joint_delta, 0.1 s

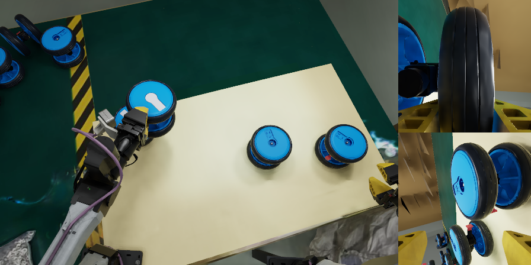R joints -59 95 64 -41 -63 22, 299 -514 169, 84 34 -43, -40 -15 -90, 66. L joints -15 70 54 6 5 -86, 398 190 313, 93 -33 -17, 14 -12 98, 33. Camera 109 26 956, 35 2 -93, 5 -100 0

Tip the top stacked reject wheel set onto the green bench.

R500500500500500500501 L368469504429372567467
